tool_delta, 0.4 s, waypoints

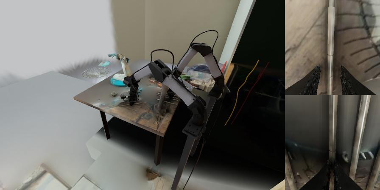R 257 631 917, -5 100 3, 46 0 89, 7. L -95 631 831, -18 98 1, -23 -6 97, 33. Camera 645, 0 55 84, 100 0 0

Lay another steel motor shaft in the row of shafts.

R503499490500502500514 L501499497500499500467
